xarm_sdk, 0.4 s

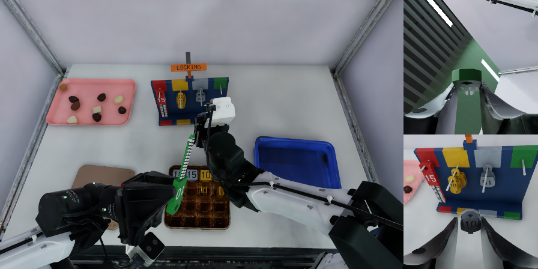R 385 -21 192, 96 25 -9, 24 -96 -13, 23. L 129 21 379, -21 -91 35, 61 -41 -68, 26. Camera 27 -23 737, 49 1 -87, 1 -100 0
right.set_servo_cartesian([385.3, -20.9, 192.1, -125.2, -80.9, -40.5])
right.set_gripper_position(215)
left.set_servo_cartesian([128.8, 20.7, 378.6, -62.4, 40.2, -174.6])
left.set_gripper_position(242)

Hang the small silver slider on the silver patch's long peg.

right.set_servo_cartesian([412.9, -23.8, 145.8, -138.9, -87.2, -35.0])
right.set_gripper_position(108)
left.set_servo_cartesian([129.0, 20.7, 378.5, -62.4, 40.2, -174.6])
left.set_gripper_position(0)
